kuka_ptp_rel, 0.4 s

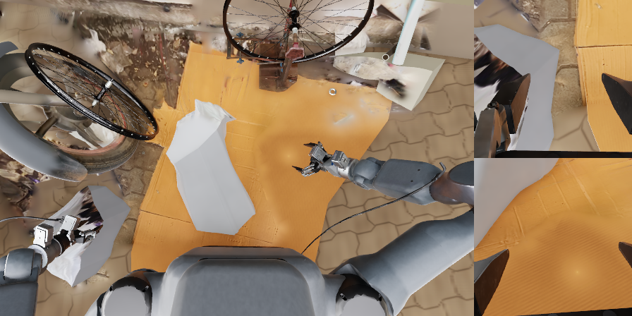R joints -142 -36 45 98 71 25 -7, 413 -220 233, 37 62 -70, 87 -49 3, 101. L joints 150 -42 -84 -99 -40 19 41, 138 572 252, 38 -16 -91, -26 -96 6, 65. Camera 153 0 1319, 22 2 -97, 1 -100 -2

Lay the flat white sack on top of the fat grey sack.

R: PTP_REL {A1 -0.07, A2 0.21, A3 0.27, A4 -0.03, A5 -0.16, A6 -0.17, A7 -0.10}
L: PTP_REL {A1 1.65, A2 1.32, A3 -2.70, A4 4.03, A5 0.91, A6 2.58, A7 1.88}
L: GRIP(65.8)
